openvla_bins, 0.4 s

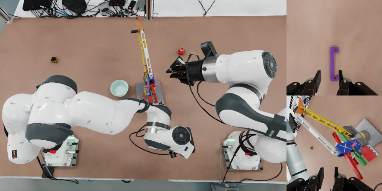R 117 -93 717, -59 -4 81, 58 67 45, 25. L 145 278 955, 2 37 93, 13 92 -37, 38. Camera 1060, -3 -38 -93

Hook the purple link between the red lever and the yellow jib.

128 128 128 128 128 128 74 128 136 146 128 128 128 93
